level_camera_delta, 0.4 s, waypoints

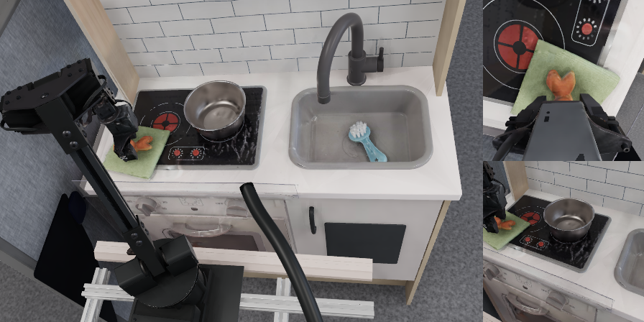R -341 672 508, -1 100 3, 13 3 -99, 40. Camera 764, -15 82 55, 98 18 0

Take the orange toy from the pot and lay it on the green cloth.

R500482502500500500510
